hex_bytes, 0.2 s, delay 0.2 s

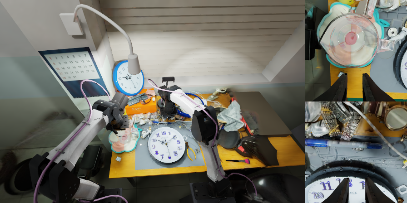R 95 730 473, -3 100 -4, 99 4 11, 17. L -169 621 347, -1 97 24, 99 -1 10, 17. Camera 822, 0 76 65, 100 0 0

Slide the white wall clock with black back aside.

804802804800800800CF9801800804800800800D00
